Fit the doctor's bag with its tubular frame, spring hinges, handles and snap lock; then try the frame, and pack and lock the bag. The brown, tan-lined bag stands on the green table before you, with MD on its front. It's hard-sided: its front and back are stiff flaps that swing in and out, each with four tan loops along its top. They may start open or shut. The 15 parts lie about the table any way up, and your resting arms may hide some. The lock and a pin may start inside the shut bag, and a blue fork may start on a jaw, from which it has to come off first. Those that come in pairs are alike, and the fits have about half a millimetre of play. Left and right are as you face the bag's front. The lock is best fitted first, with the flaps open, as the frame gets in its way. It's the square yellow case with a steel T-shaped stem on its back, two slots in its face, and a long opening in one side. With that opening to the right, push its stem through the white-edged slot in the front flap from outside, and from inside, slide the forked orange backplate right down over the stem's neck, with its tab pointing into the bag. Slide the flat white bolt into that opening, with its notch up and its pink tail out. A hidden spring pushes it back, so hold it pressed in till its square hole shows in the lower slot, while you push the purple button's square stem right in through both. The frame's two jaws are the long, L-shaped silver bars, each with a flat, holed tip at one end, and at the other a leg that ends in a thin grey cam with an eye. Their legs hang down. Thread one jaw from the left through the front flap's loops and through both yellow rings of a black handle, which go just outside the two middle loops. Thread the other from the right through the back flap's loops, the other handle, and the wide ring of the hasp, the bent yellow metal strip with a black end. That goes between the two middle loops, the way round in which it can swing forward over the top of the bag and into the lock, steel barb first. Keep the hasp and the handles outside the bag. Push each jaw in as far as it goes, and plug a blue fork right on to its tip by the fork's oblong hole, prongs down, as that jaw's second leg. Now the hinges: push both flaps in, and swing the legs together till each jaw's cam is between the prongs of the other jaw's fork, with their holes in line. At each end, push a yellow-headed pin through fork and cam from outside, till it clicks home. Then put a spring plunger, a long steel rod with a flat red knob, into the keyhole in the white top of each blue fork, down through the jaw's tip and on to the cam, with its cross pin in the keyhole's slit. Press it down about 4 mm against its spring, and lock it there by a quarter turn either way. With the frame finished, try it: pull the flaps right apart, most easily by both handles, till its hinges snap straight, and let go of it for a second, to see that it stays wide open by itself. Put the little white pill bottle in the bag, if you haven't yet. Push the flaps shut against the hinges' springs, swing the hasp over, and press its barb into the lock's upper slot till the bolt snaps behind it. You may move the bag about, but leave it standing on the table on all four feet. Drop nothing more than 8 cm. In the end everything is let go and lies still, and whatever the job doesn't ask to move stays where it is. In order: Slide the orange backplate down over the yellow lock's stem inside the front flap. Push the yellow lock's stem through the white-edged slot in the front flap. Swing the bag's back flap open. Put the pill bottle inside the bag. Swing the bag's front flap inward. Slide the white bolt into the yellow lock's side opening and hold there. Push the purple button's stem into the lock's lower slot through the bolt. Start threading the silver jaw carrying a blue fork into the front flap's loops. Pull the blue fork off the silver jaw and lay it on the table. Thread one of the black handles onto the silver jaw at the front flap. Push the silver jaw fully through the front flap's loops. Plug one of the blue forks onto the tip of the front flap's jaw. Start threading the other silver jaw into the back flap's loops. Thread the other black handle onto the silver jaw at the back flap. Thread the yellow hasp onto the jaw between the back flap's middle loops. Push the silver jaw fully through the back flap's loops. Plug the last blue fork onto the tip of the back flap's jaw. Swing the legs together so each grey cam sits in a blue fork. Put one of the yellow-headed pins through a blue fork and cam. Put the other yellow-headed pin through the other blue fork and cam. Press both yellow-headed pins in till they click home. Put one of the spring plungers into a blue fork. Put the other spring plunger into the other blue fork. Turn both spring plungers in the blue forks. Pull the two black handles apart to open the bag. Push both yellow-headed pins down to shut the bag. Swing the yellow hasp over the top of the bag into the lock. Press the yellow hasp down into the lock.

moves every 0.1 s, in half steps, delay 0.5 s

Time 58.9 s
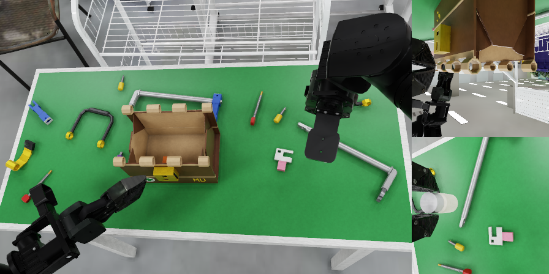C564 R531689342508597524404501528031e559599259 L442683310582499557500400498000e354668200

R448482500500494502490e491508511
R445484496500494502490
R439480495500492500490
R423474495502490502490
